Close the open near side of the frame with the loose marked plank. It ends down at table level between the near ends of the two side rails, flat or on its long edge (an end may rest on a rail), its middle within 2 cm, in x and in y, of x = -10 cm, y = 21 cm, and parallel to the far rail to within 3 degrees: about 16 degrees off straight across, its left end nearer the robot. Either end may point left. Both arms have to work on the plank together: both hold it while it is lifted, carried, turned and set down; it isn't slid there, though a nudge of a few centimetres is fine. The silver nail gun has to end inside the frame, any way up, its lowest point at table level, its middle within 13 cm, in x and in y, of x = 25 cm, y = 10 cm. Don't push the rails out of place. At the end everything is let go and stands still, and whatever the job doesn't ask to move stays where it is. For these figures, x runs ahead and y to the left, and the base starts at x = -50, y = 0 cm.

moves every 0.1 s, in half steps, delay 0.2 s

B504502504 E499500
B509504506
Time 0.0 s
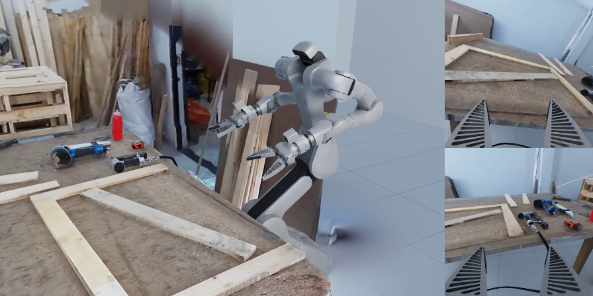C520 R489664753413537466465502594119e648620791 L534664630413536466455471585119e681622705 E500542

B513505508
B517507509
B519508510
B520509510
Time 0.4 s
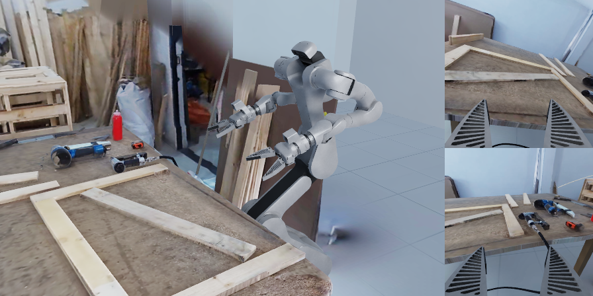C520 R488664751414537465464502593119e646620791 L534664629413536465454471584119e680622705 E500542

B520509510
B520510510
B520510509
B520510509
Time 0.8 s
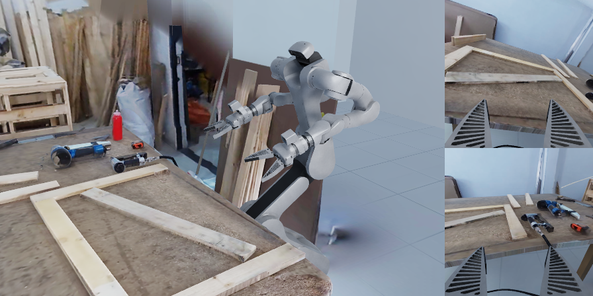C520 R484664747414537464462502592119e641620790 L532664626414536463453471583119e677622705 E500542

B520510509
B520509509
B520509510
B520509510
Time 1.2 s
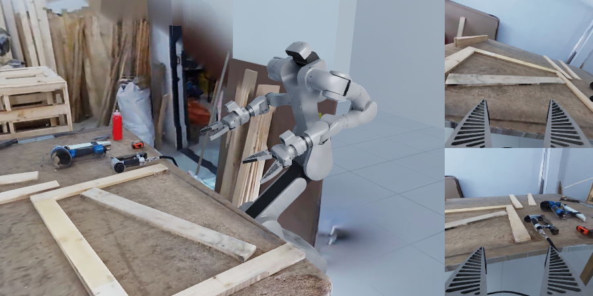C520 R480664742415537462460502592119e636620788 L530664622415536462451471582119e673622703 E500542

B520509510
B520510510
B520510510
B520510510
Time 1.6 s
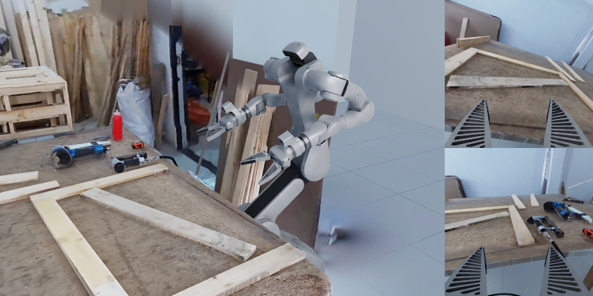C520 R475664736416537460458502591119e630620786 L528664617416536460449471581119e670622702 E500542

B520510510
B520509509
B520509509
B520509509
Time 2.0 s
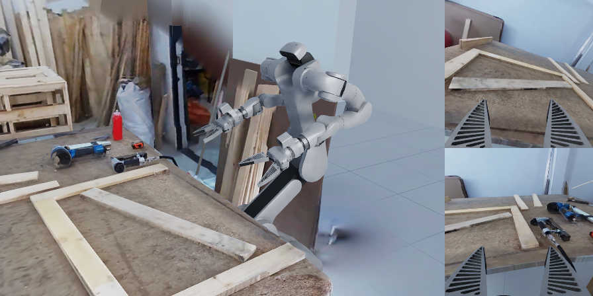C520 R471664731417537458456502590119e625620784 L527664613416536458447471580119e666622701 E500542

B520509510
B520510510
B520510510
B520510510
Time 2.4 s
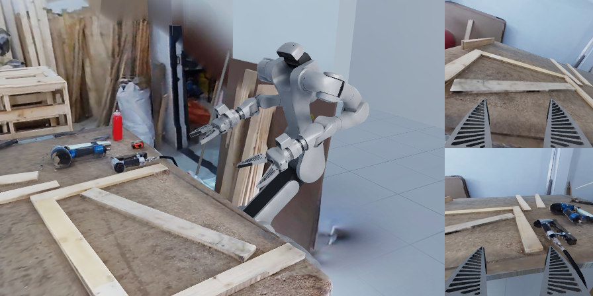C520 R467664726418537457454502589119e621620782 L525664609417535456446471579119e663621700 E500542

B520509510
B520509509
B520509509
B520509510
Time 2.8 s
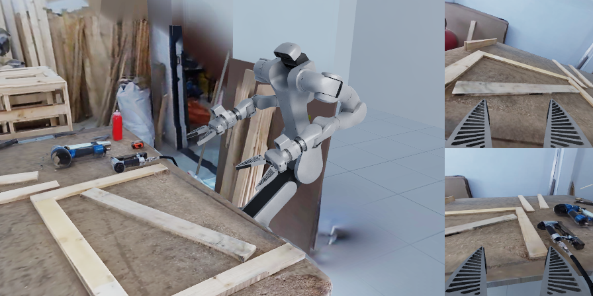C520 R464664721418537455453502588119e616620780 L524664605418535455445471578119e660621698 E500542

B520510510
B520510510
B520510510
B520509510
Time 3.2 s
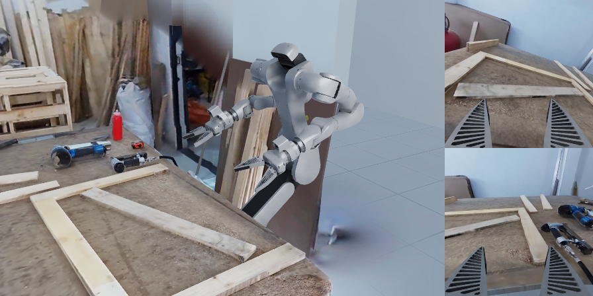C520 R460664715419537454451502587119e611620777 L523664601419535453443471577119e657621697 E500542

B521509509
B521509509
B521509509
B520509510
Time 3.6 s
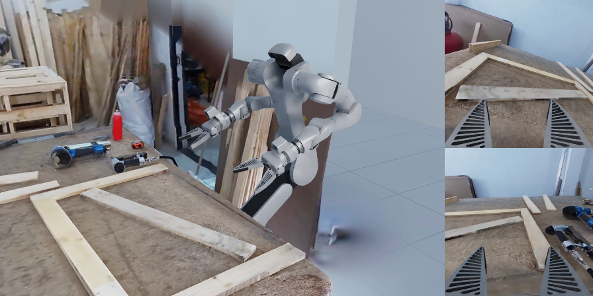C520 R456664710420537452449502586119e606620775 L521664597420535452441471576119e653621695 E500542

B520510510
B520510510
B520510510
B520509510
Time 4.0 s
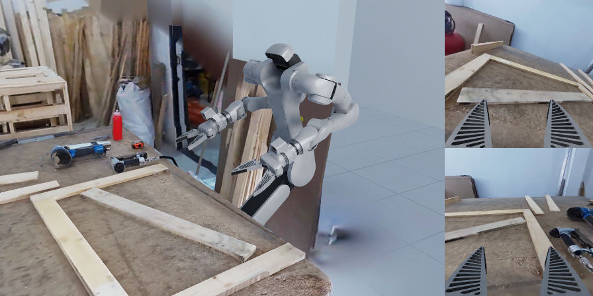C520 R453664705421537451448502585119e602620773 L520664593421535450440471575119e651621694 E500542

B520509509
B520509510
B520509510
B521509510
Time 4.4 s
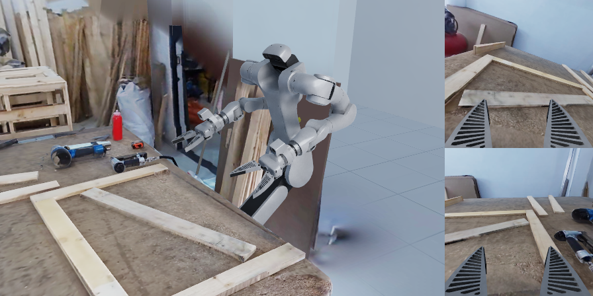C520 R450664699422537449446502584119e597620770 L519664588422535448438471573119e647621692 E500542

B521509510
B521509509
B520509509
B520509509
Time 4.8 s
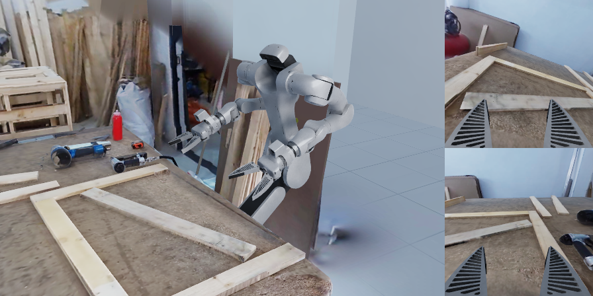C520 R447664694423537447444502583119e592620767 L518664585423535447437471572119e644621691 E500542

B520510510
B520510510
B521510510
B521509510
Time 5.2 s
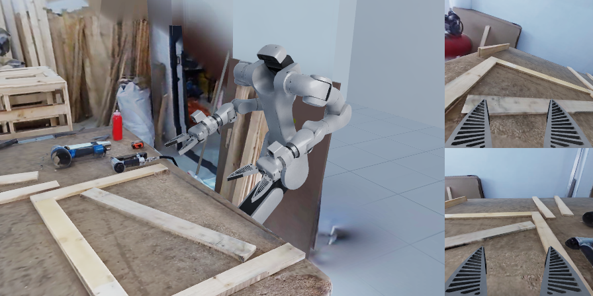C520 R443664688424537446442502582119e587620764 L517664580424535445436471571119e641621689 E500542

B521509510
B521509509
B516507507
B511506504
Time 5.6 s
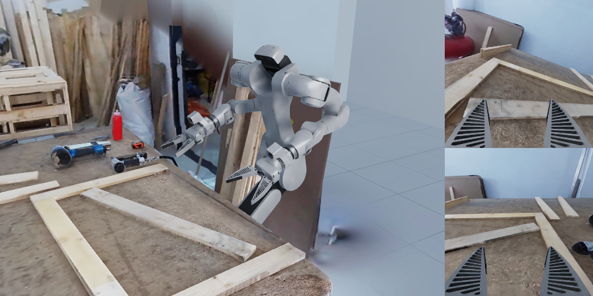C520 R440664682426537444441502581119e583620761 L516664576425535444434471569119e638621687 E500542

B507504502
hold
hold
hold
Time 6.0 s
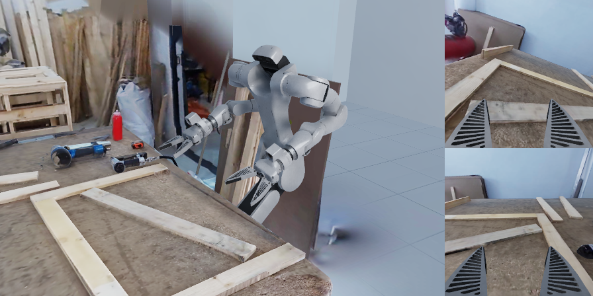C520 R439664679426537444440502580119e580620760 L516664574426535443434471569119e637622685 E500542

hold
R496502495503496500500 L497502500500504497500
R493504490507492500500 L493506500499506494500
R485506476514482501500 L483508500500514487500e529536432
R480508467519476502500 L480510497497520480500e533552402
R474506458520472503500 L470508503494526478500
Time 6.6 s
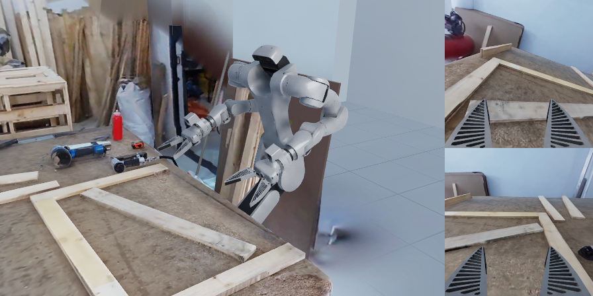C520 R438665678428540442437499578119e576625761 L515665573425538445435473571119e637624682 E500542

R472506457522470501500 L470510500495526476500
R471504456523468502500 L468510499497526478500
R470502457522468504500 L467506498496526479500
R468504459522470504500 L471504496494526478500e468554349
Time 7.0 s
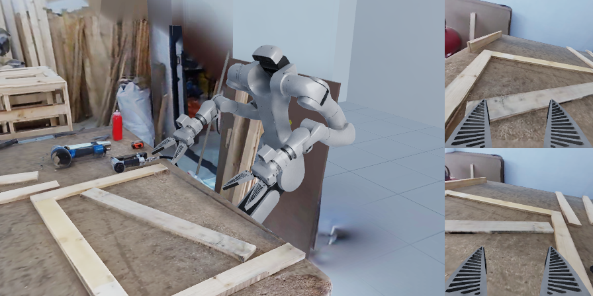C520 R433669670442551436421487560119e551643766 L511669573425551459445486582119e638638658 E500542

R467506460525470504500 L472506494494526478500e507498318
R465506464525470504500e317502518 L478512486492526474500
R462504467525470504500e325480514 L482516484492526471500e518414286
R461506468526470505500 L483516480491530468500e497400288
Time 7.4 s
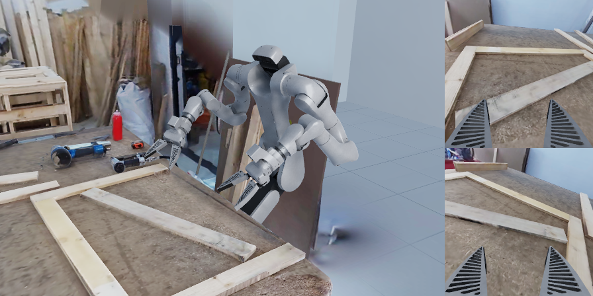C520 R429672662457561434410478538119e518650769 L504671575425560471458492591119e635641628 E500542

R464506465526470505500 L480512473490530467500e473392302
R461504468525472506500 L481510468487526470500e457390340
R460502470525472506500 L480506473489524474500
R460500467524470505500 L480506480491524476500
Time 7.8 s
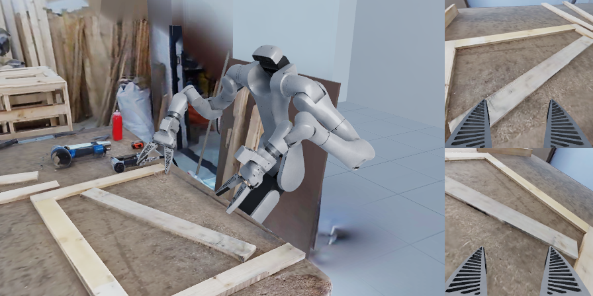C520 R425675656469571437405473516119e490644770 L501675575433572482474500597119e634628599 E500542

R451494468524470505500e380406477 L476500475490524477500
R448492469522472507500e390408467 L475498476491524478500e436346422
R437480468523474510500 L472494474491524478500e431330436
R440476463521474508500 L477496468488524479500
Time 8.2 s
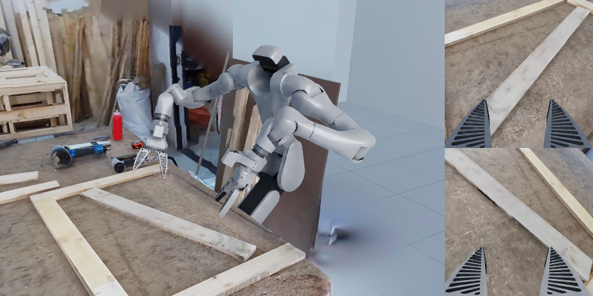C520 R422682649485584448404474486119e465629764 L497680576446584493496505600119e620606577 E500542

R432466454519472512500 L466478455486522482500e407476448
R435464446516472509500 L456472455486526482500e395480446
R448472446517470508500 L450474467488530479500e382448447
R454478448518470506500 L448472466488532479500e373414452
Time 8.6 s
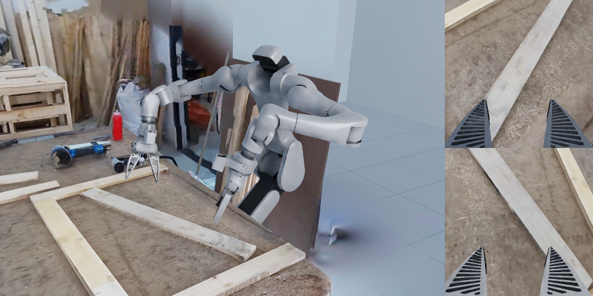C520 R414685644493592461410477462119e451620751 L496686575460591499511506599119e606590567 E500542

R461484448519470504500 L447472460486534475500e364388461
R463488450519470504500e461452406 L448472456485534474500e354384471
R464492451520470503500e461432408 L450472453484536471500e349386484
R457478450516472505500 L453470450483536472500e354394501
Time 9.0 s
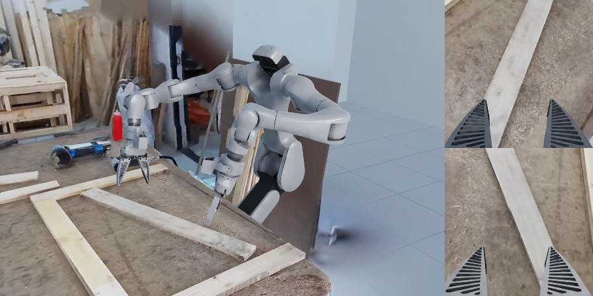C520 R409686638498597474420483443119e444616735 L492689577470595504526504597119e590584561 E500542

R460474450514476505500 L452466454484530478500e376408512
R476486465512482504500e487446430 L450462470490520490500
R478482469508486503500 L462478487495514494500
R479484472508486503500 L476490492495510494500
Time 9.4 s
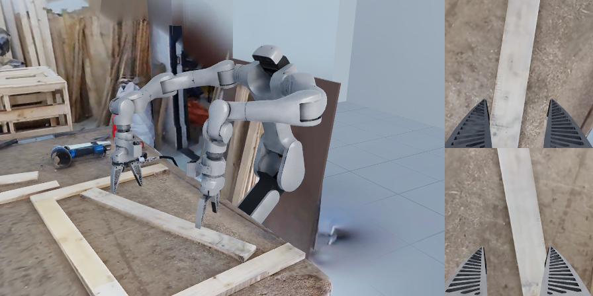C520 R404688631501599490433493426119e439604718 L486688571490599502547503588119e566569561 E500542

R488496479509488502500e501468448 L480494493496508495500e456462519
R490492480504490501500 L485496494496508495500e460458520
R486488479503492502500 L478484493497506498500
R493496490504494501500 L484488498498504499500
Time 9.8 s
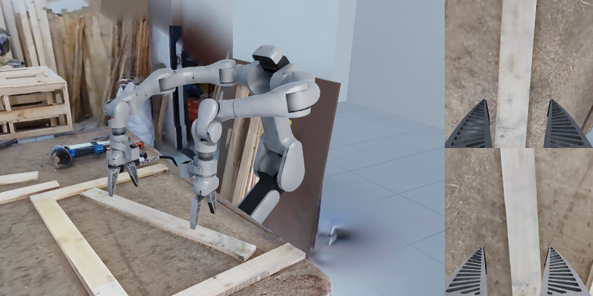C520 R401688628501600495439496421119e439599709 L485690570496600501552501585119e557564563 E500542

R496496489506494499500 L488494493498504499500
R493496490506494499500e505476466 L489496492498506496500e471474518
R492492484503494502500 L489496492498506496500e469470522
R492488484 L484486498
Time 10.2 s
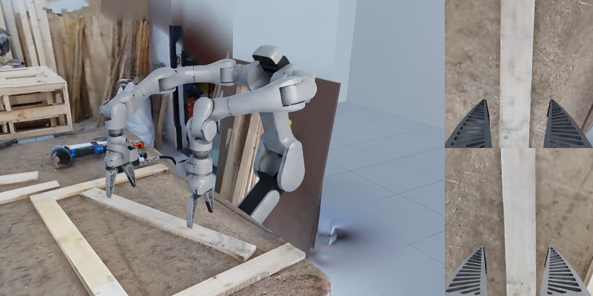C520 R400689627501600500443501418119e440597703 L484690570500600501556500583119e552560566 E500542

R498494493 L490490500
R496498499 L497494500
R496498499 L497496500
R496498499 L497496500
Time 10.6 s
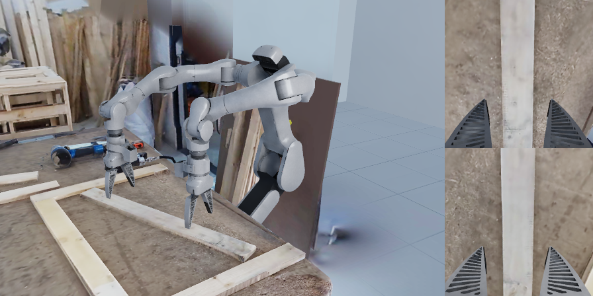C520 R400688625500600500444500417119e441595700 L482689570500600500557500582119e549558568 E500542

R497498498 L498496499
R498498499
hold
hold
hold
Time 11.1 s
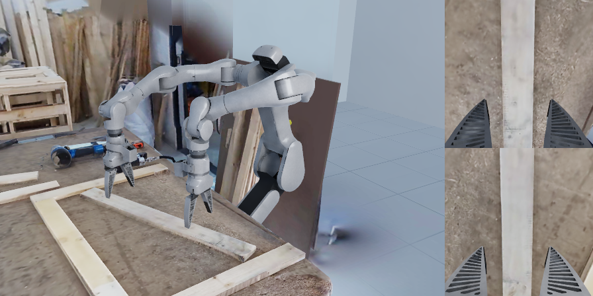C520 R399687625500600500444500417119e441595700 L482688570499600500557500582119e549558568 E500542

hold
R500510500 L500508500
R500518500 L500518500
R502538501 L500536500
R502546501 L499544502
R503542502e503500490 L499540502e482510504
R503536502501500498488e502494491 L499534502500500500489e482506507
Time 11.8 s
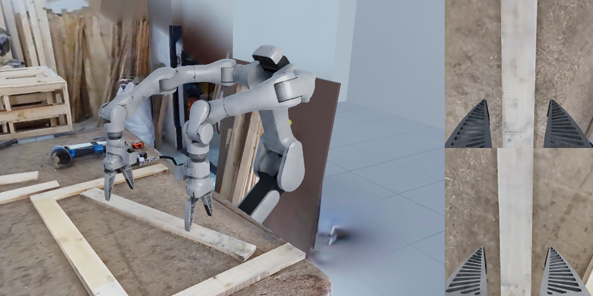C520 R399692625500600499444499417119e441596699 L482694569499600500557500582119e548560568 E500542

R496514492499498502488 L493524500499502502489
R500514493 L496522499
R504518498 L500522500
R504518501 L500516497
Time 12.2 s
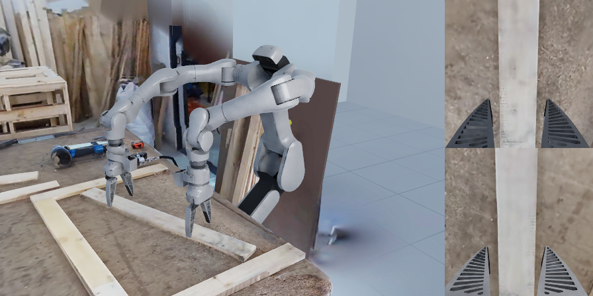C520 R399698625499600500444499417106e442597698 L482699570499600501557500582107e546562568 E500542

R502516501501500498496 L500516497498500499495
R502516501e502494491 L500516497498500499495
R504516501e500490493 L500516497
R499498492 L500510497e494494505
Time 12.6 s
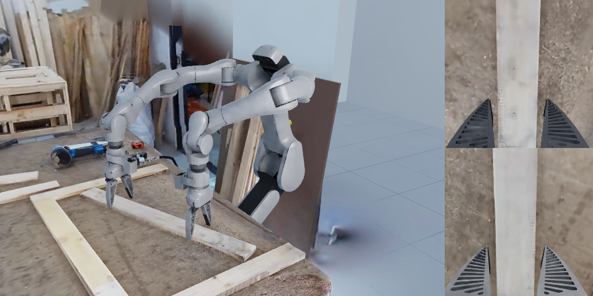C520 R399701626500600500444500417103e442598697 L482701570500600501557500582103e545563569 E500542

R500498493 L498508499e494490505
R502502497 L493502500
R501502498498500499492 L496502499499502502492
R503504500498500499492 L498502499499500502492
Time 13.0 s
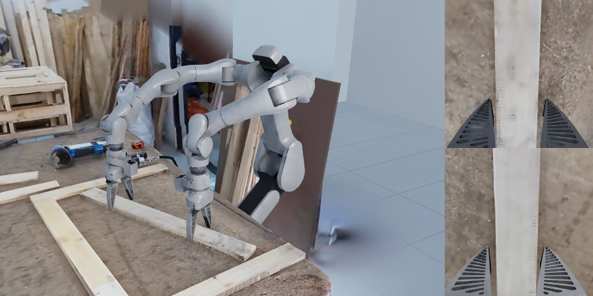C520 R399702625500600500444500417102e442597696 L482703570500600500557500582102e543563569 E500542

R503504500
hold
hold
hold
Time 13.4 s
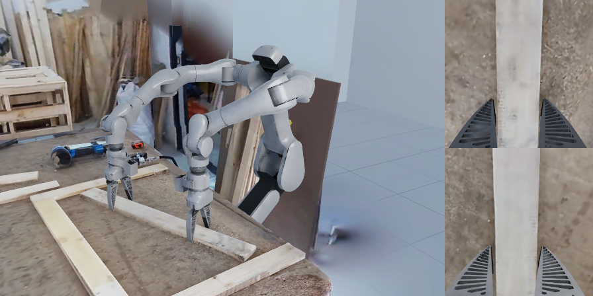C520 R399702625500600500444500417093e442597697 L482703569499600500556500583093e544563569 E500542

R503502500501500498493 L500500500500502500492
R503502500500500500493 L500500500500500500492
Re498492499
hold
R496494499
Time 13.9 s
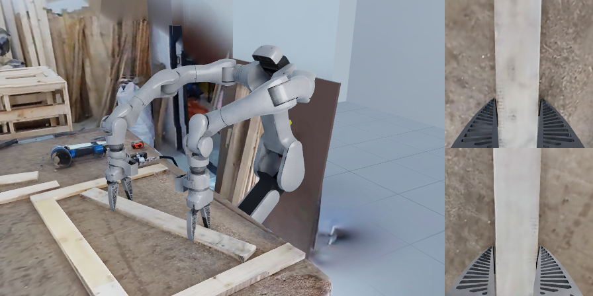C520 R400703625501600499444500417085e442597697 L482703570499600500557500582085e544563569 E500542

hold
R498498499500500500492 L501500498500500500492
R498498499500500500492 L500500500500500500492
R500498500500500500480 L500500500500500500480
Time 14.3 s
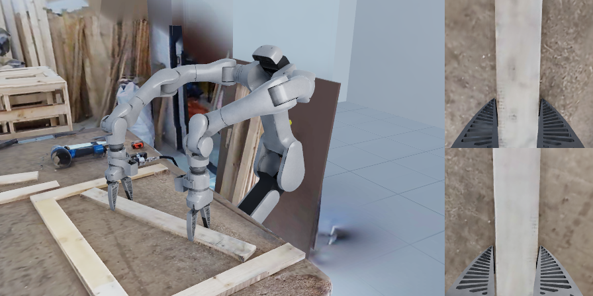C520 R399702625500600500444500417081e442596697 L482703569499600500557500582081e544563569 E500542

R500498500500500500480 L500498500500502500480
R500498500500500500481 L500498500500502500481
hold
hold
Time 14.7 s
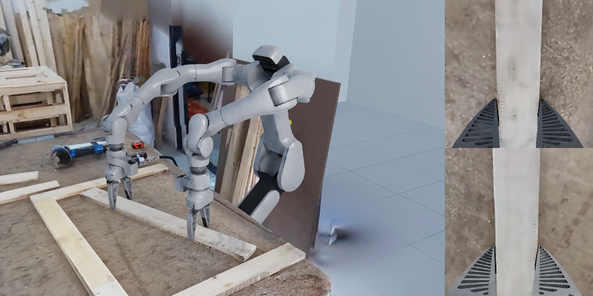C520 R399702625500600500444500417080e442596697 L482703569499600500557500582081e544563569 E500542

hold
R500494500 L500494500
R500486500 L500486500
R498470499 L498470499
R498458499 L498458499
R508450506500502500490 L504450501
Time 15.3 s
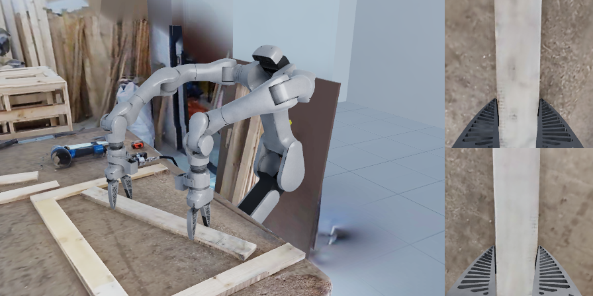C520 R399699625500600500444500417080e441594698 L482700570499600500557500582081e545560569 E500542

R516448515 L511448506500502500490
R534460531500506500490e482430547 L523460512500506500490
R547470540500510500490e482428557 L531470516500508500490
R529474524499506502490 L518482509e516474502
